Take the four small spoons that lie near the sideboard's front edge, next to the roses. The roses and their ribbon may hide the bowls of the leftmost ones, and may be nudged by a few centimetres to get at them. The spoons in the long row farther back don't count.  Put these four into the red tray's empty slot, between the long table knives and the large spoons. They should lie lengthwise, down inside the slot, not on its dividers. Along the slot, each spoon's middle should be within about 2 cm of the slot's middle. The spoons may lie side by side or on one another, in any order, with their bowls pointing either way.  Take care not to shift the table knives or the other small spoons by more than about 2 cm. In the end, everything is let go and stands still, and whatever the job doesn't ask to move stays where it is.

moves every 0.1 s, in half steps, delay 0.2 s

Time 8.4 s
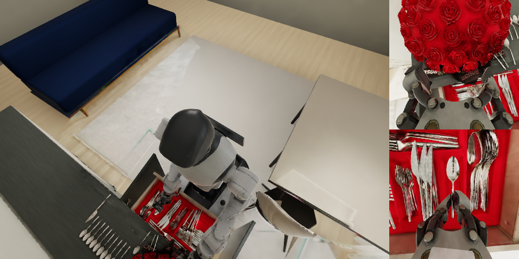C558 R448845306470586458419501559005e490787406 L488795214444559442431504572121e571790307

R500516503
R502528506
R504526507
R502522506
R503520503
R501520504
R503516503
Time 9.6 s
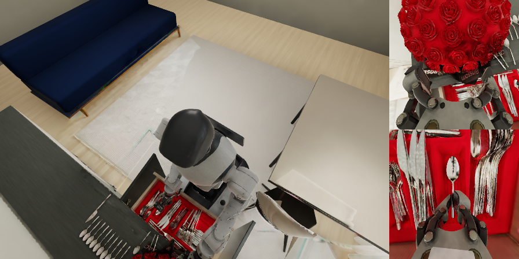C558 R448854307470585458419501559005e490787407 L488795214444559442431504572121e571790307

hold
hold
hold
R500500500502500499514
R500500500502500499508
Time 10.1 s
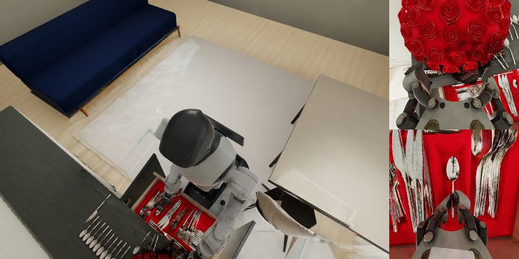C558 R448855307470585458419501559005e490787406 L488795214444559442431504572121e571790307

R499500498500500500505
R502500499
hold
hold
R502478499
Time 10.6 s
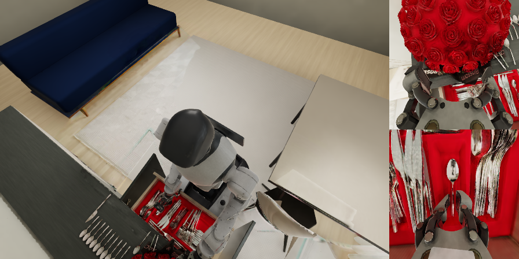C558 R448855307470586458419501559013e490787406 L488795214444559442431504572121e571790307

R502456499
R499424493495500504500
R495408491492500506500
R494412487491500505500
R491424486491500505500
R497456490494500502500
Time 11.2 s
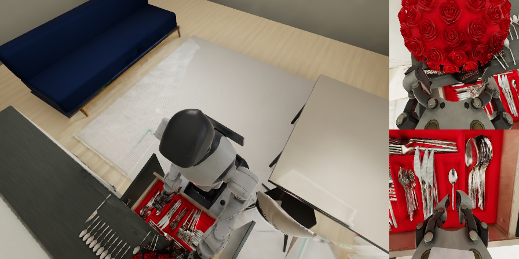C558 R447840306467584456420500559013e491786407 L488795214444559442431504572121e571790307

R501484494
hold
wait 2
R492476478500498500500
R483454457500496500500
R474446438
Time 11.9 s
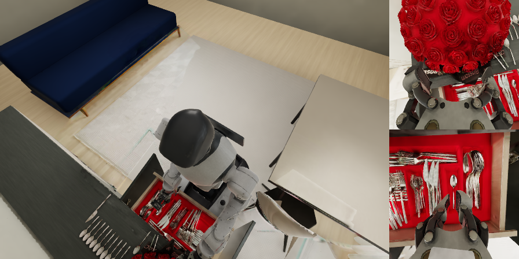C558 R446832304466582454419500559013e491787406 L488795214444559442431504572121e571790307

R473454434496496501500
R476462434
R484478462498500501504e483512454 Le500500500
R483488457500498500500
R478496445
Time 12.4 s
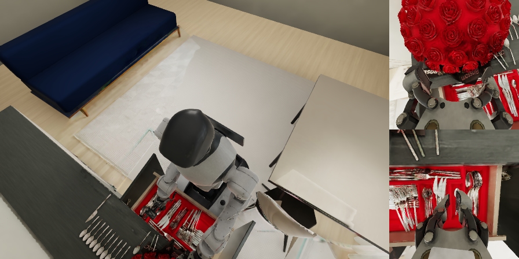C558 R441822291468582452418500557014e487792390 L488795214444559442431504572121e571790307

R469490432498498501500
R472496429
R472502429500496500500
R474502431
R481500459
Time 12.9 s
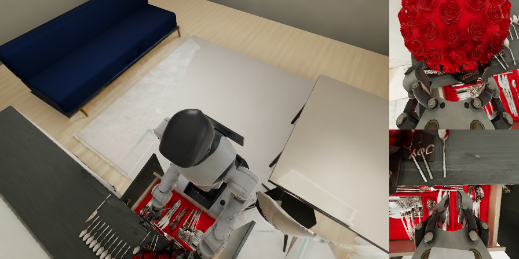C558 R435821276469582452416500555017e481793376 L488795214444559442431504572121e571790307

R486500465e470500473
R485504463500498500500e463500471
R479502463
R483502470
R488502473
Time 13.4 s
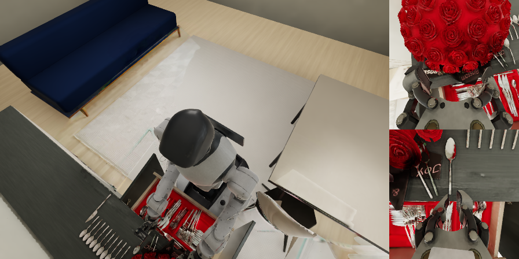C558 R431821265470582451415500553017e474793366 L488795214444559442431504572121e571790307

R494502484500498500500e477500491
R495502488e473500496
R489502491
R491502489
R493502488
